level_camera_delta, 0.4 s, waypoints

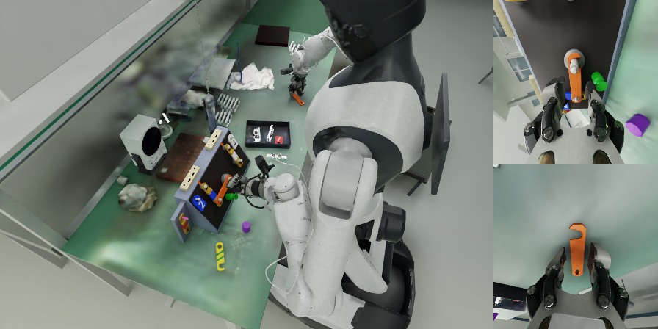R 274 981 1278, -6 99 11, 90 0 43, 42. L -52 867 577, -75 51 42, 47 86 -19, 36. Camera 995, 0 79 62, 100 0 0

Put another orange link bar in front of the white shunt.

R498501499500500501501 L500500500500500500501
